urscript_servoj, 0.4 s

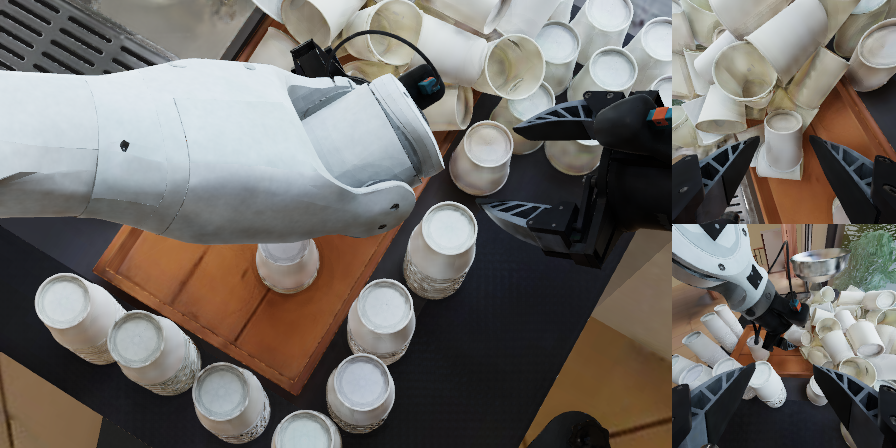R joints -29 -31 17 -98 57 24 42, 429 -60 188, 12 81 -57, 96 -25 -15, 70. L joints -2 -65 31 -94 -112 44 47, 495 93 81, 47 11 -88, -65 -63 -43, 61. Camera 143 28 959, 27 5 -96, 19 -98 0
servoj([-0.5019, -0.5335, 0.2891, -1.7125, 0.9952, 0.4237, 0.7372]) # right
rq_move(32) # right
servoj([-0.0435, -1.1419, 0.5455, -1.6354, -1.9509, 0.7661, 0.8141]) # left
rq_move(58) # left

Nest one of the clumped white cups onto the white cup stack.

rq_move(28) # right
servoj([-0.0669, -1.1720, 0.6114, -1.6015, -1.9552, 0.7191, 0.7658]) # left
rq_move(57) # left
